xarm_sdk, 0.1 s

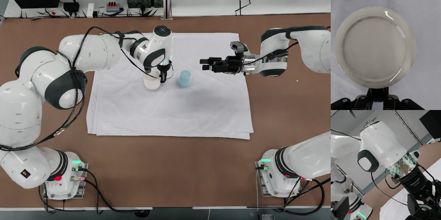R 407 -139 282, 3 100 -2, 77 -4 -63, 89. L 473 28 60, -3 0 -100, 100 -3 -3, 18. Camera -110 17 1029, 37 1 -93, -1 -100 -1
right.set_servo_cartesian([407.3, -139.0, 282.4, -91.9, -50.6, -0.2])
right.set_gripper_position(850)
left.set_servo_cartesian([473.4, 28.5, 60.3, -178.5, -0.1, 88.1])
left.set_gripper_position(173)

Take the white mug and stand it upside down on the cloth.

right.set_servo_cartesian([407.4, -138.8, 282.5, -92.0, -50.6, -0.1])
left.set_servo_cartesian([478.2, 22.0, 56.0, -180.1, -0.1, 86.8])
left.set_gripper_position(0)
